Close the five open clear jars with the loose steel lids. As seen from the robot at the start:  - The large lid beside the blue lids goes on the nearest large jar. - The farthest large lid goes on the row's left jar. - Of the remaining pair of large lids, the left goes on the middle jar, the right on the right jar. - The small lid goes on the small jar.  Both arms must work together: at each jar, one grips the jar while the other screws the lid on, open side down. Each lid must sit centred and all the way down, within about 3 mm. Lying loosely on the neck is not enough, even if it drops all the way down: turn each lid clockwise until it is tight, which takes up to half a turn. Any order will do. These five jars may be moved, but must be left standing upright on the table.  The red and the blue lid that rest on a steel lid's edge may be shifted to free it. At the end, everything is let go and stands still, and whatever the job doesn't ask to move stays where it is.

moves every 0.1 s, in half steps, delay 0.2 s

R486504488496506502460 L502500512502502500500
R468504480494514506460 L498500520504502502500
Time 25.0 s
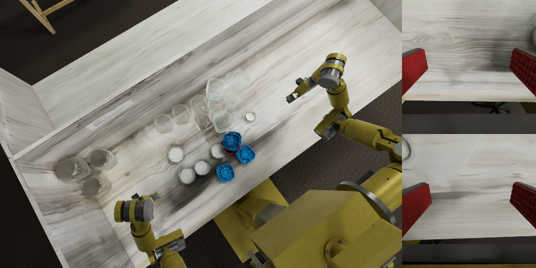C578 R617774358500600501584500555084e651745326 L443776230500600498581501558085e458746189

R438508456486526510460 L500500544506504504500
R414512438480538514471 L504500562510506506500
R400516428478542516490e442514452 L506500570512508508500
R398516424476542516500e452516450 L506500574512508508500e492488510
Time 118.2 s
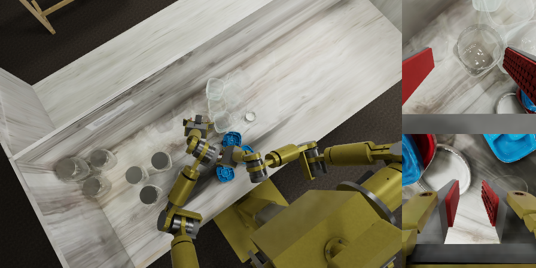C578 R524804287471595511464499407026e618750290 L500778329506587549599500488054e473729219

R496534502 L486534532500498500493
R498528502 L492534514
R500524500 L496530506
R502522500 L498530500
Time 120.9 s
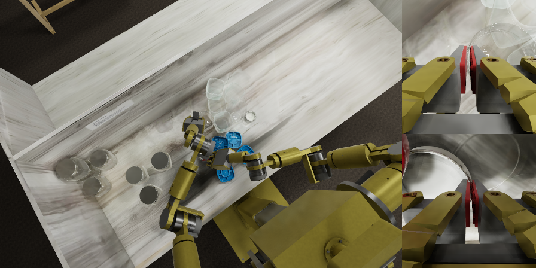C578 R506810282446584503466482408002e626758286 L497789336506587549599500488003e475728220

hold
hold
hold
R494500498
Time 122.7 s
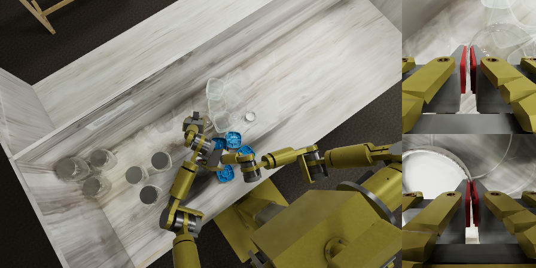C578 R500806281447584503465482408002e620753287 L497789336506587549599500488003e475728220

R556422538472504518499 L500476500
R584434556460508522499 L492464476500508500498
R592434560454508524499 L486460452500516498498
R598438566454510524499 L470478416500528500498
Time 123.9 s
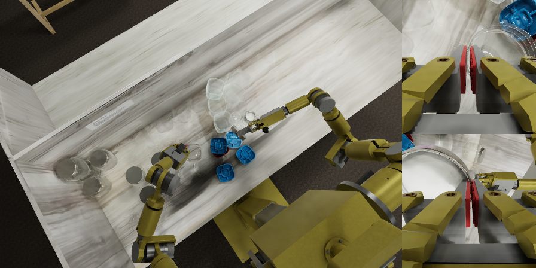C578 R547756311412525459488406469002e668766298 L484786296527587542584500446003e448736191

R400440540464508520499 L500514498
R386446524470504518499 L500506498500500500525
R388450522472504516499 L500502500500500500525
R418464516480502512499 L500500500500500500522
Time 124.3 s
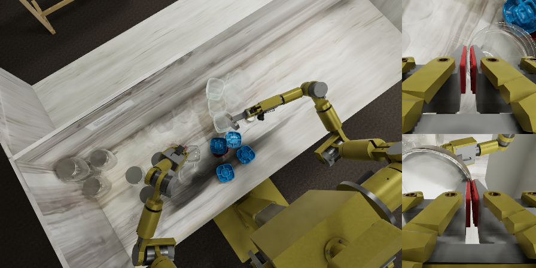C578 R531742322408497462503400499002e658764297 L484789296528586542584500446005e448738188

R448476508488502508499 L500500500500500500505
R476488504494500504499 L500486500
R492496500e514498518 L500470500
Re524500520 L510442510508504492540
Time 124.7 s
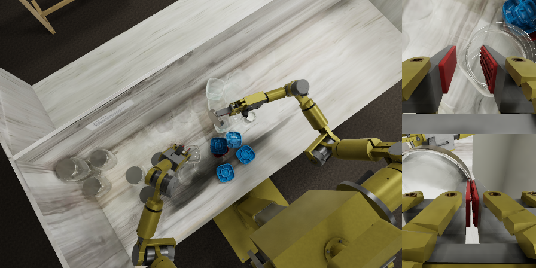C578 R519737324408488464510401509002e647762298 L484789295528587542584499446027e448738188

R502504498 L520420520516508486540
L538402536532512472540
L552392548546518460527
L554394548548518456515
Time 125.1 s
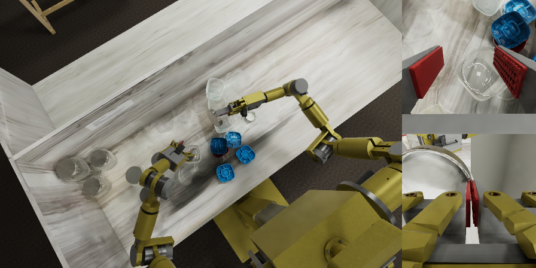C578 R518736324408487463510401510002e649761301 L490772300540576551580498440069e448738188

Re518500512 L554394548546518456507e542542498
Re518500514 L556392548546518456500e556538522
L558388550548518454500
L552424546534514468500
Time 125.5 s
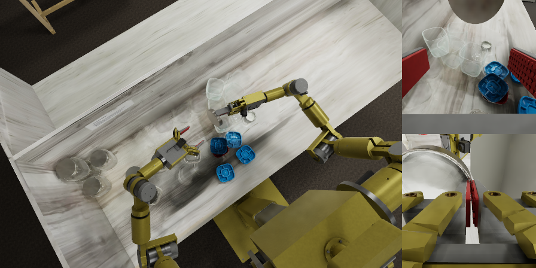C578 R519736324408487464510401510002e650761302 L502749310568537563569498427082e454744186

L544458540518508480500
L534482528508504492500
L524498520
L512500510
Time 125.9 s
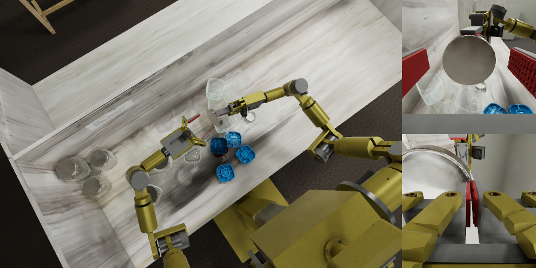C578 R518736324408487463510401510002e651761303 L511738318577514562563499422082e462747193

Re510500506 L504498502
Re510500506
hold
hold
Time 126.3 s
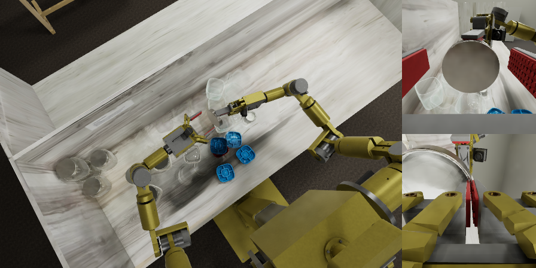C578 R518736324408487463510401510002e651761303 L512738319577514563563500423082e463746194

hold
L508500504
L514498508
L526496516
L536496522500500498500
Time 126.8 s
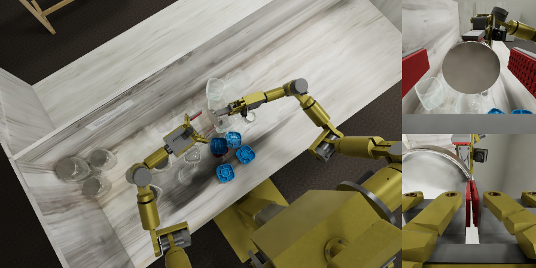C578 R518736324408487463510401510002e652761303 L513738320577514563563500423082e464746195

L534504522
L526514520
L512520510
L502524500
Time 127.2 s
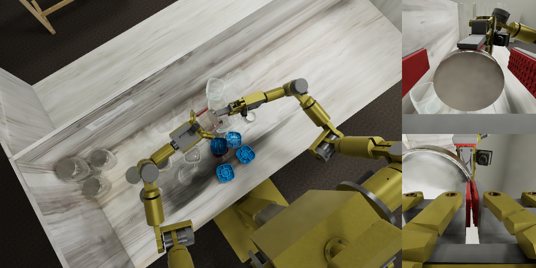C578 R518736324408487463510401510002e652761304 L519738324577513563564499423082e467747197

L500518498
L500512498
L500506500
hold
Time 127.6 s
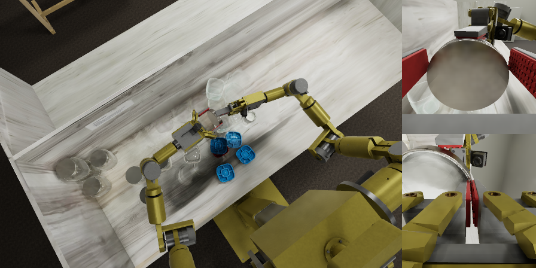C578 R518737324408487463510401509002e652761304 L520741325577513563563500423082e468747198

L500500500500500500484
L500500500500500500484
L500500500500500500486
L500500500500500500487
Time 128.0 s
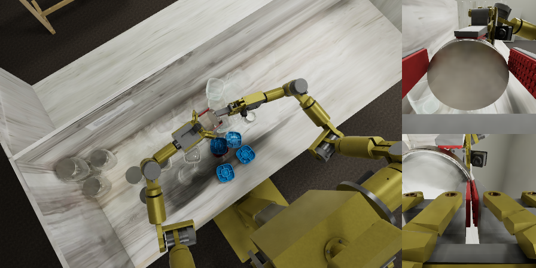C578 R518737324408487464510401510002e652761304 L520742325577513563563500423081e468747198

L500500500500500500487
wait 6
R500500500500500500529
R500500502500502500529
R500500500500500500525
R500500500500500500508
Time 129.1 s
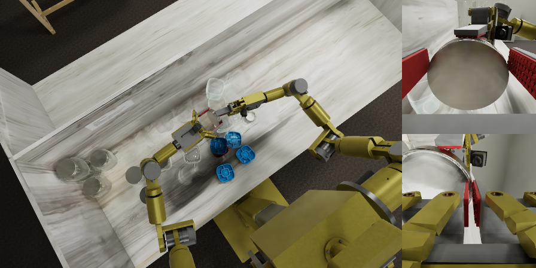C578 R518737324408487464510401510013e652761304 L520742325577513563563500423081e468747198

hold
hold
hold
R508502504 L492498492
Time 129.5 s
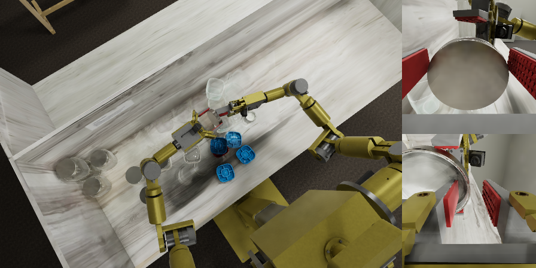C578 R518736324408487464510401510028e653761303 L520742325577513563563500423081e468748197

R518502506 L484498486
R540516514 L468502476494492500490
R560528524 L458504468486484498490
R538560498528500496540 L458520466466466494490
R508584468556500492540 L462530468450448492490
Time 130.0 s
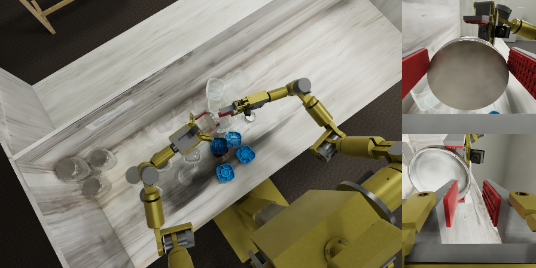C578 R526739327408487464510401510028e656762303 L514742321573516567568495427081e466750191

R488586446566498492540 L468536464446444494490
R478584440570498492527 L466534462444440492490e544530494
R476582436572498490516 L462530466444438490490e556516534
R476582436572498492508 L464526468446438490490
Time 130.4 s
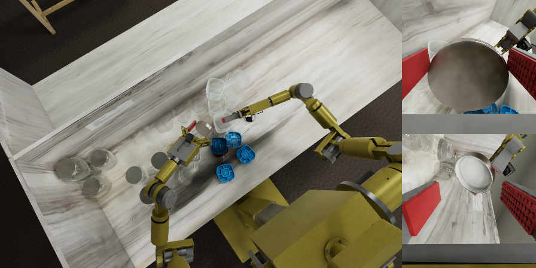C578 R525758318408511463504407463075e661764300 L505751314545543578588467467080e468755185

R476580434572498492500e496522442 L468524470446442492490
R476580434572498492500e492524430 L472522472448446492490
R474576432570498492500 L476522472448446492490
R474578430570498492500 L478524470446444492490e514426594
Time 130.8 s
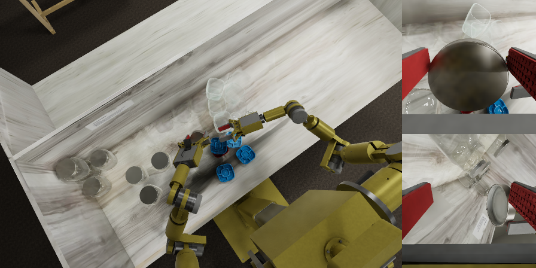C578 R521775307410533473499435424081e662768292 L498757307519569570589458518080e476753196

R474576434568496492500 L492522462446444492490e512420586
R474576434566496492500 L498524456446446492490
R470562454542498496500 L512524452446446490490
R468550472518500498500e490500486 L520526446446444490490e534428558
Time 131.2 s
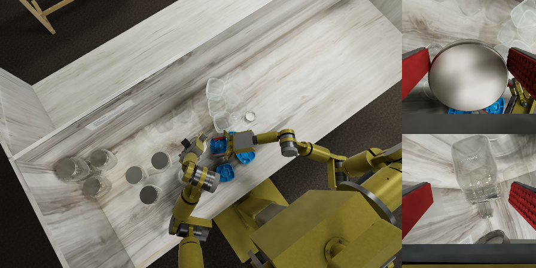C578 R514793294413549497498491400081e659771275 L495765297499594534564475573080e482737216

R474532492508500498500e492498516 L514534462458458492490e506446534
R482522494 L496542476470472496490
R490508500 L494536488486486498490
L494524500
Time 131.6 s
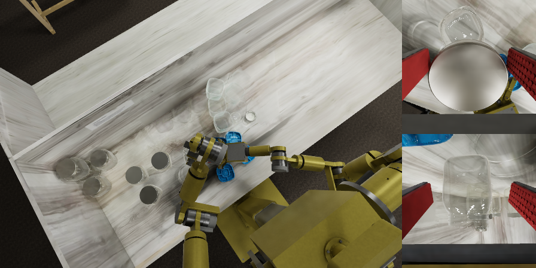C578 R509800290413550500499499400081e658772269 L497771289498600504537497593079e487727225

Re506500518 L496512502e470494496
Re506500516 L498504500e472490498
L494500500
hold
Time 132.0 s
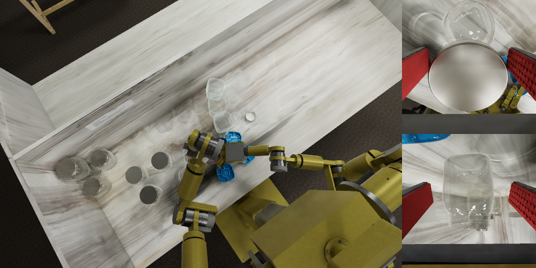C578 R508800290413550500499499400081e657771271 L496776288500600500533501594079e485727225

hold
hold
R492502502 L498504500
R484504502500498500500 L496506502
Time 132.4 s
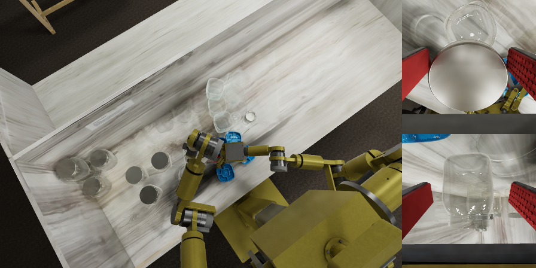C578 R508800290413550500499499400081e657771272 L496777288499600499533501594079e484726225

R468510506500494500500 L492514504e468492494
R456514508500492500500 L488520506502500500490e458490490
R460508508 L480522506
R468504504 L484522506502498500490
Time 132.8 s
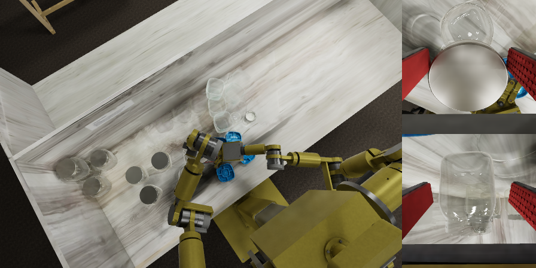C578 R502803290413550497503499400081e653770276 L495779289500600501534500594079e481726224

R474502500e480492522 L486522506
R476502500e482492526 L486522506e466492490
R482502500 L490516504502500498490e464486492
R488500500 L488510502
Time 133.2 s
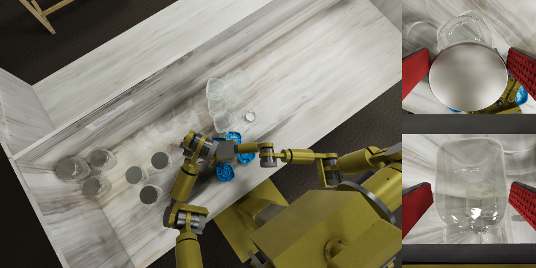C578 R496804291413550497503499400081e648768280 L493784291500600502533498594079e476726222

R494500500500500500487 L496506500
R498500500500500500487
R500500500500500500488
R500500500500500500489
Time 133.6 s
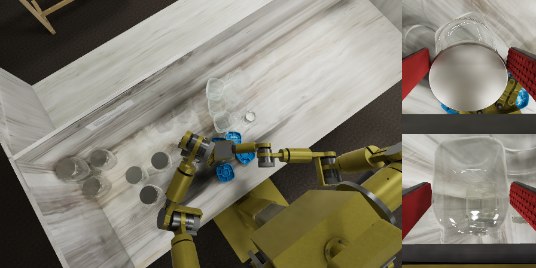C578 R495804291413550497503499400080e646768281 L490784291500600503532497595079e473725221

R500500500500500500489
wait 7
L494500502
L490502504
L480506506
L472508508
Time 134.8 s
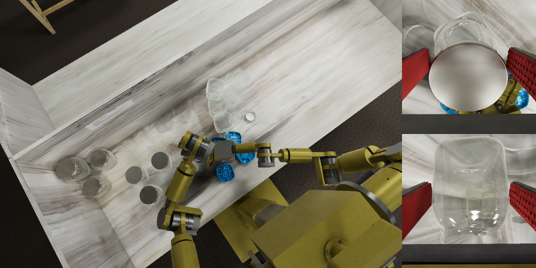C578 R495804291413550497503499400080e646768281 L490785291500600503533497594079e472725221

L474510506e478484498
L478512506e478484498
L484512502
L496514500
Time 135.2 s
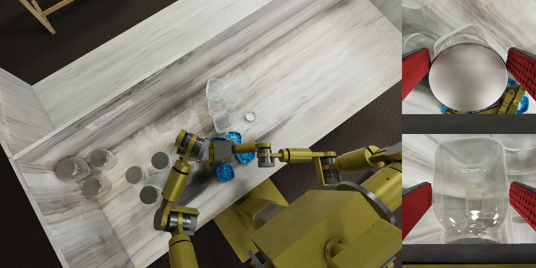C578 R495804291413550497503499400080e646768281 L486787293501600503533497594079e470723221

L500510500
L502508498
L502506500500500500490
L500502500500500500490
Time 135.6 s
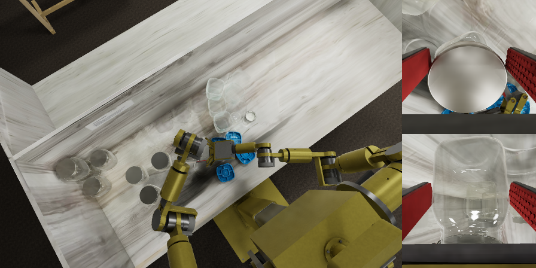C578 R495804291413550497503499400080e646768281 L484788293500600503533497594078e469723220

L498500500500500500490
hold
hold
L500502500
hold
hold
hold
L500502500
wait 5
L502502502500510500490
L504502504500520500490
L504500506500530500490
